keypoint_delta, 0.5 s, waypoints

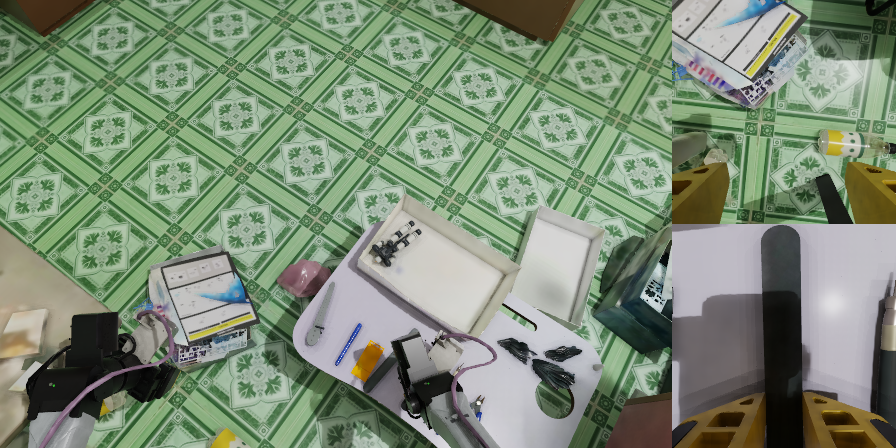R 193 1048 139, 21 93 30, 81 0 -59, 18. L -332 898 138, 16 94 30, 88 1 -48, 60. Camera 1321, 0 91 42, 100 0 0

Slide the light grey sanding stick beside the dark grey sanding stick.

R500492499490499510514499493 L500500500504500498496500502
